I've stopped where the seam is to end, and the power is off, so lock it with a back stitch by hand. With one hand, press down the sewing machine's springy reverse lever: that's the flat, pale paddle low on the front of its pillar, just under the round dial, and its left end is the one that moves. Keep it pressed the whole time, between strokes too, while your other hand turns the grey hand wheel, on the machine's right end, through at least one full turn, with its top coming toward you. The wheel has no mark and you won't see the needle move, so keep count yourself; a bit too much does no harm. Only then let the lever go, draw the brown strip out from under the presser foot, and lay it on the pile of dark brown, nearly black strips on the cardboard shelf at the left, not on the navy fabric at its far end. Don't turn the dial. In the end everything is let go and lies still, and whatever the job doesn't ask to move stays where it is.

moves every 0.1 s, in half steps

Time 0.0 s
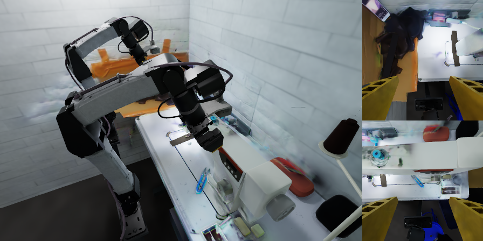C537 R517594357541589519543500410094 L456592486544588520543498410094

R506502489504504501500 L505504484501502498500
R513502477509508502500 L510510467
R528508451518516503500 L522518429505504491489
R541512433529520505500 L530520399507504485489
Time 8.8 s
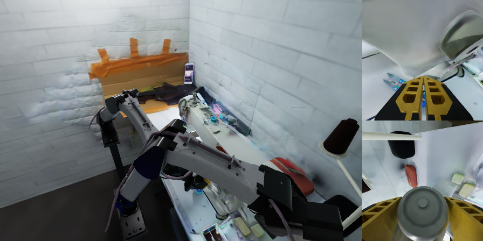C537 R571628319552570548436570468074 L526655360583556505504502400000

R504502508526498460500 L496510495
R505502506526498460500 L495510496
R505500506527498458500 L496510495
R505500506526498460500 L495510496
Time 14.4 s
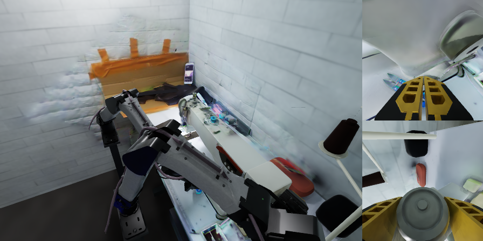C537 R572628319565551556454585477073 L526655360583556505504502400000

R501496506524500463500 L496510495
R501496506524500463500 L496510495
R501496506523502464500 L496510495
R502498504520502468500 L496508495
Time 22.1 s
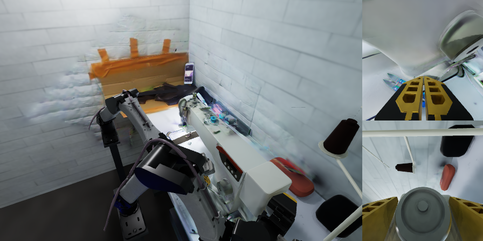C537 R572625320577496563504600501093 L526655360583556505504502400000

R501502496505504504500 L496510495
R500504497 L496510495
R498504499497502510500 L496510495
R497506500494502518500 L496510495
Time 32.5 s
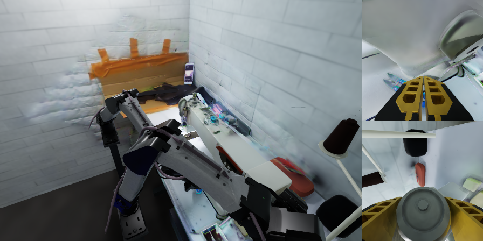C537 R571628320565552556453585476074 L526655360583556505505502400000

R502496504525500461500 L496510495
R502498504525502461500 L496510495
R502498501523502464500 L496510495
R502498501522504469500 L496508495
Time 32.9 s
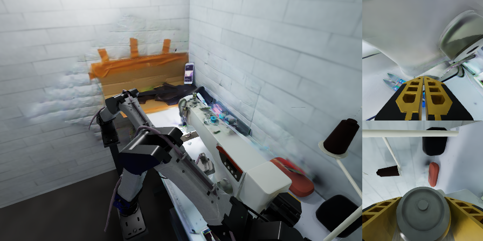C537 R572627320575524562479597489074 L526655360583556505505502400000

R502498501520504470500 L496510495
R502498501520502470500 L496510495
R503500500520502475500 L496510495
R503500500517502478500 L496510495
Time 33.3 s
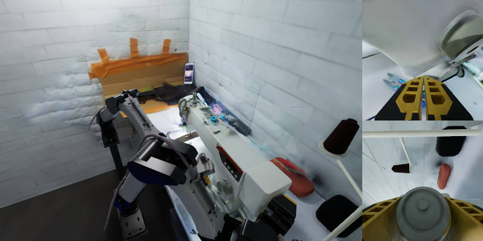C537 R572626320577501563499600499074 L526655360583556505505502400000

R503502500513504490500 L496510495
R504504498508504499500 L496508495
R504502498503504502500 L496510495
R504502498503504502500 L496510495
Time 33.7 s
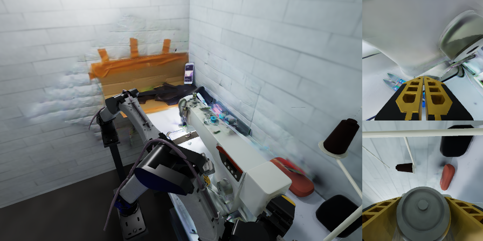C537 R572626320577496564504600501074 L526655360583556505505502400000

R504502498503504502500 L496510495
R504502498503504502500 L496510495
R504502498503504502500 L496510495
R504502498503504502500 L498510496
R504502498 L496510495
R504502498 L496510495
R504502498 L496510495
R504502498 L496510495
R504502498 L496510495
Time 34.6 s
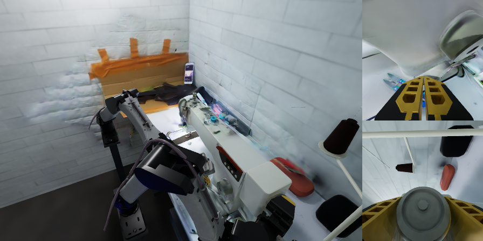C537 R572626320577496563504600501074 L526655360583556505505502400000

R504502498503502502521 L496510495
R504502498503502502521 L496510495
R500502500500500503512 L496510495
R493504502 L496510495
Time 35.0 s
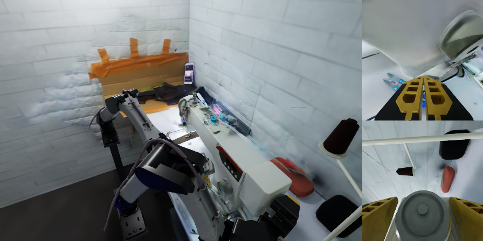C537 R573626319580496560501600504093 L526655360583556505505502400000

R491502505497494498500 L496510495
R491498505495492496500 L496510495
R491500505491494505500 L496510495
R494502505488494516500 L496510495
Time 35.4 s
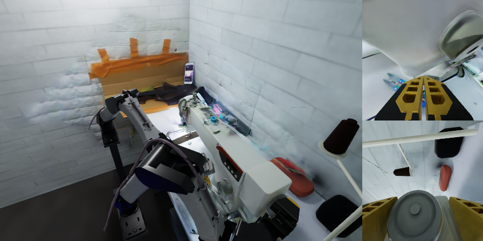C537 R573629320579501561494600505094 L526655360583556505505502400000

R494484505478494516500 L496510495
R496484502472496516500 L496510495
R500486500463496522500 L496510495
R503488500458496525500 L496510495
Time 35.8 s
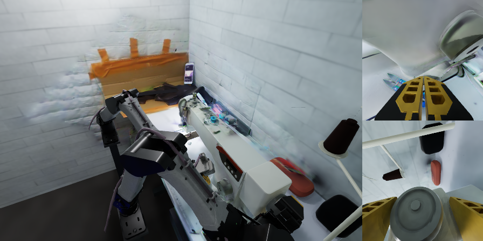C537 R571629320574524563468595502094 L526655360583556505505502400000

R506490499447494532500 L496510495
R510492497441490537500 L496510495
R512494497436488544500 L496508495
R518502486436486547500 L496510495
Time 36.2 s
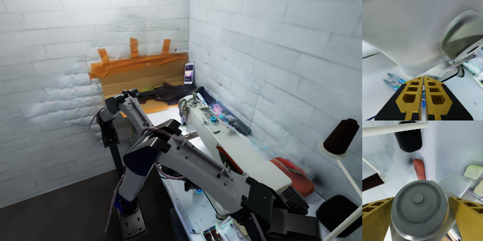C537 R568628322555559559437576482094 L526655360583556505505502400000

R517506478440490547500 L496508495
R516510472444492546500 L496510495
R514510473455496536500 L496510495
R514508473464498527500 L496510495
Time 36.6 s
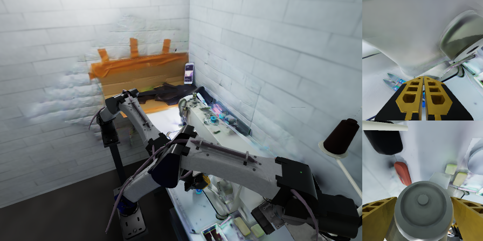C537 R569629321531584545420549464094 L526655360583556505505502400000

R510506477473500515500 L496510495
R512504481482500504500 L496510495
R506500489490500500495 L496510495
R505498494496500499495 L496510495
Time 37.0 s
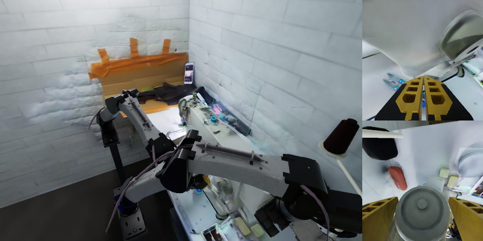C537 R570630319527588538418542460091 L526655360583556505505502400000

R504498498497498500490 L496510495
R504498498498498499490 L496510495
R506498499498498499490 L496510495
R504500501498500499490 L496510495
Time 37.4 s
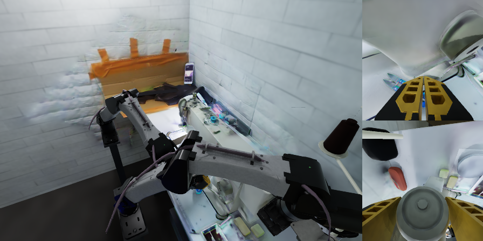C537 R570629319527589538419541460076 L526655360583556505505502400000

R502500501498500499490 L496510495
R500500503500500500490 L496510495
R500500503500500500495 L496510495
R500500503500500500495 L496510495
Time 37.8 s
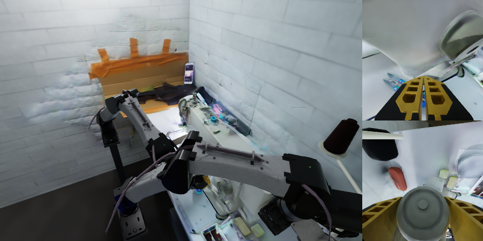C537 R570629319527589538419541459074 L526655360583556505505502400000

R502500501506500489495 L496510495
R503500502510500480505 L496510495
R502498504516500469500 L496510495
R504498505521498463500 L496510495
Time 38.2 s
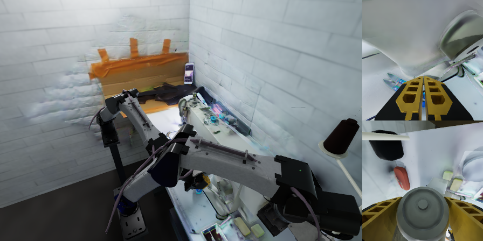C537 R570629319537584540424552462074 L526655360583556505505502400000

R502498507526498460500 L496508495
R502498507529496456500 L496510495
R502498507529496456500 L496510495
R502498507529496456500 L496510495
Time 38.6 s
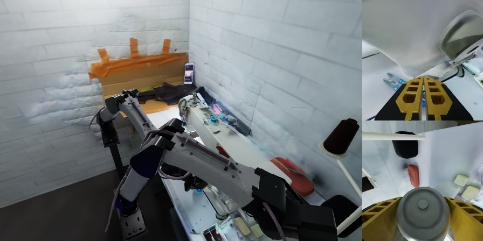C537 R571628319556565550440574470074 L526655360583556505505502400000

R502496507529498456500 L496510495
R502496507527498455500 L496510495
R502496507527498458500 L496510495
R501496506525498461500 L496510495
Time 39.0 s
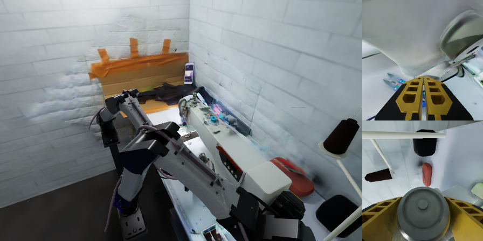C537 R572627320571538560466592482074 L526655360583556505505502400000

R501496506524500463500 L496510495
R502498504521502466500 L496510495
R502498504522502469500 L496510495
R502498504520502470500 L496510495
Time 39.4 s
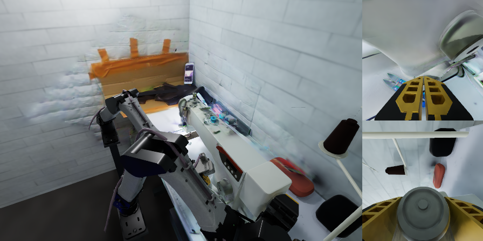C537 R572626320577512562490599494074 L526655360583556505505502400000

R503498502520502475500 L496510495
R503498502517502478500 L496510495
R503500502511502489500 L496510495
R504502501507502498500 L496510495
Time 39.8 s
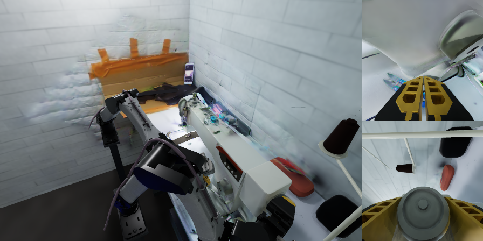C537 R572626320578497563504600501074 L526655360583556505505502400000

R504502501 L496510495
R504502501 L496510495
R504500501 L496510495
R504500501 L496510495
R504500501 L496510495
R504500501 L496510495
R504500501 L496510495
R504500501 L496510495
R504500501 L496510495
R504500501 L496510495
R504500501 L496510495
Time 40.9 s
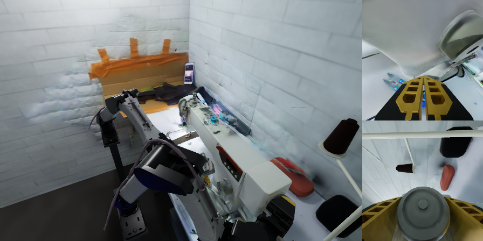C537 R572626320578496563504600501074 L526655360583556505505502400000

R504500501503502502521 L496510495
R504500501503502502521 L496510495
R501502498502500501512 L496510495
R497502490 L496510495
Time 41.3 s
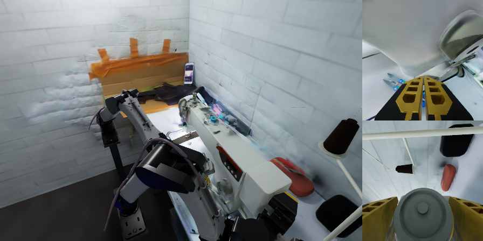C537 R573626321578496562503600503093 L526655360583556505505502400000

R495502491 L496510495
R496500495 L496510495
R489498491 L494496495
R483498487 L492482497
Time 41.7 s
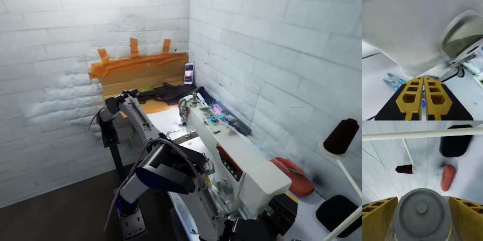C537 R573626320579496562503600503093 L525655360582557505505503400000

R465500473 L487454497
R449500465 L485424493
R435502460 L477394500489498494514
R428498462 L475356506482492481506
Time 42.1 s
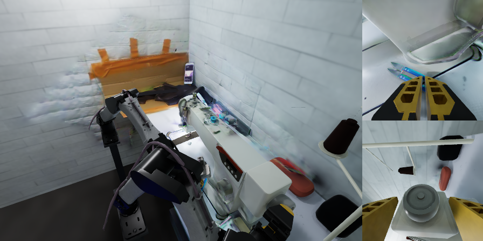C537 R567627312580496560503600503093 L519663365574567510502513401006

R432490470499492502500 L451338538480480474511
R437486477499492502500 L435326561477472467508
R449480488497492498500 L426342579478466463518
R460474497495492496500 L427366590479462461512
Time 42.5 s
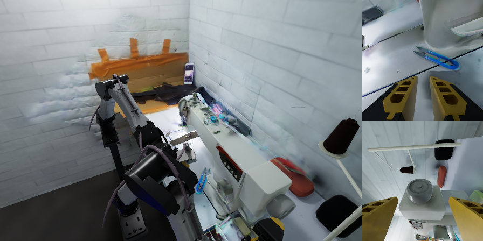C537 R559629306580496560502600504093 L504657379571568518511514402024

R472474506497492498500 L442392602482460461517
R480474510497494498500 L452406607482460461513
R484476511497494498500 L469416612482462458518
R485476509497496498500 L479424615482464458513
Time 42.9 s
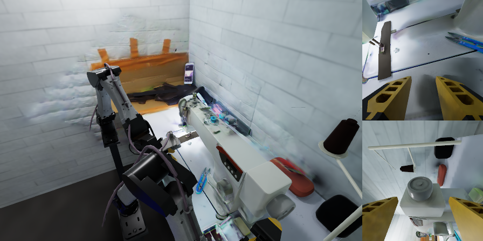C537 R558629306579497561501600504093 L490659399570565529526514405047

R485476509498496496500 L488432623485464461517
R487476507 L491440622488466460512
R491480505 L497440602489470461513
R493488502 L502438585491474465508
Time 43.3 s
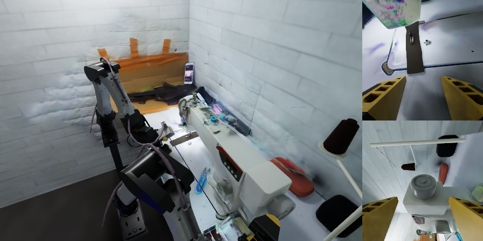C537 R556626307578496562503600503093 L482663421567563539541513409067

R496496502 L515430552491480465506
L524424531490484464500
L532420507491490465500
L537418498491492465500
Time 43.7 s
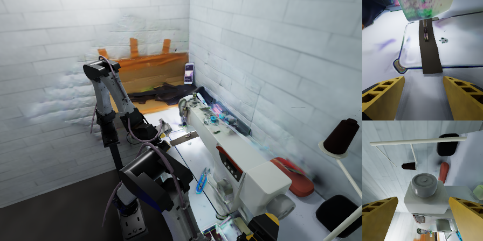C537 R556626308578496563503600504093 L479665428566562542545512412071

L539416492491492465500
L537416491493494467500
L537416491492494468500
L537418491492494468500
